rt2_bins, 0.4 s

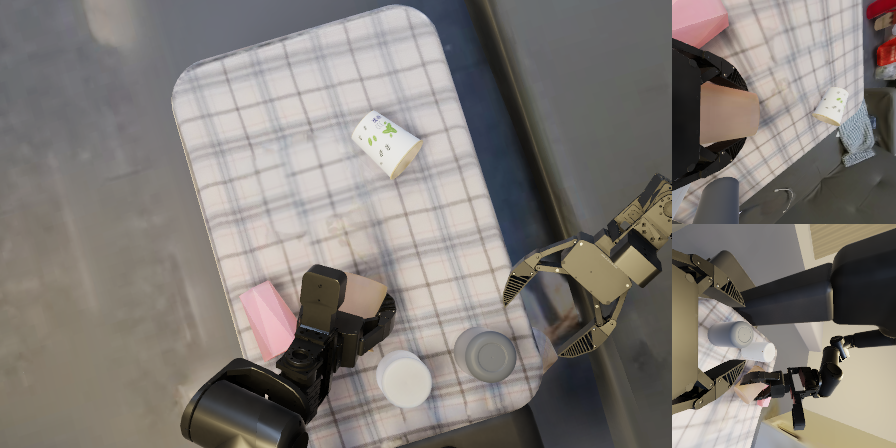R 241 -175 155, -47 80 -37, 86 50 0, 87. L 351 8 23, 34 -48 -81, -53 -81 25, 76. Camera 363 41 1169, 8 -2 -100, -30 -95 0

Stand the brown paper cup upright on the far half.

0 128 128 128 128 128 128 20 128 128 139 128 128 128 53
